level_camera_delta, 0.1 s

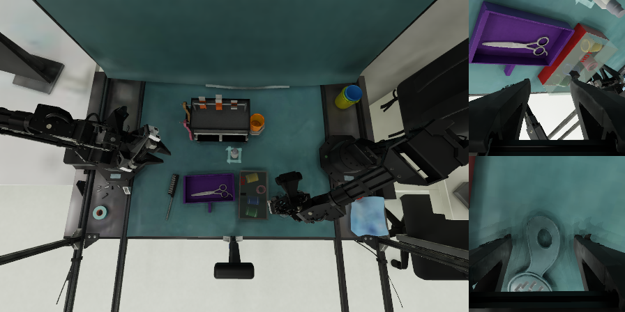R 207 768 -14, -5 98 20, 97 0 23, 52. L -216 562 118, 58 81 -9, 72 -45 53, 34. Camera 783, 1 98 21, 100 -1 0

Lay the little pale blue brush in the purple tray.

R500500500500500500458 L500500500500500500501
